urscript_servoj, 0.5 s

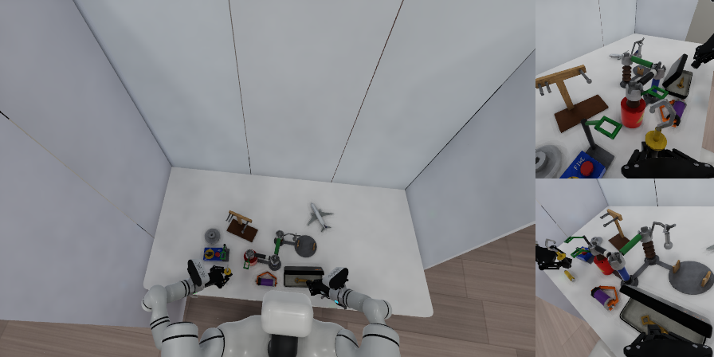R joints -25 107 -104 -111 -119 -64 142, 211 -128 75, 34 58 -74, 56 -76 -33, 0. L joints 15 -118 71 89 110 85 -89, 246 198 81, 37 -64 -67, -86 -51 1, 14. Camera 27 21 1349, 46 1 -89, 1 -100 -1
servoj([-0.4400, 1.8727, -1.8151, -1.9426, -2.0819, -1.1086, 2.4761]) # right
rq_move(255) # right
servoj([0.2603, -2.0529, 1.2476, 1.5548, 1.9265, 1.4777, -1.5502]) # left
rq_move(197) # left

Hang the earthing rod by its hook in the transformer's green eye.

servoj([0.3788, -2.0892, 1.5897, 2.1315, 2.3131, 1.5309, -2.0902]) # left
rq_move(255) # left
